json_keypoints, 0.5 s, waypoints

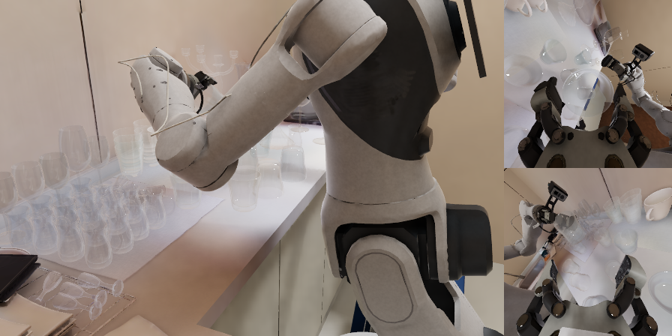R 357 -291 235, 66 73 -16, 54 -61 -57, 110. L 440 -111 253, 9 -92 -38, -48 -37 79, 94. Camera -185 946 509, 39 -85 -35, -91 -41 -1
{"right": {"points": [277.7, -379.1, 254.3, 321.6, -251.0, 272.3, 392.4, -331.1, 197.8]}, "left": {"points": [428.9, -0.2, 298.4, 412.6, -132.0, 297.9, 467.6, -89.4, 207.9]}}

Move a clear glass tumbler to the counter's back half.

{"right": {"points": [318.6, -419.0, 247.0, 351.9, -299.5, 189.4, 418.0, -407.0, 153.8]}, "left": {"points": [459.9, -36.1, 306.2, 459.3, -140.9, 234.5, 513.1, -86.3, 202.3]}}
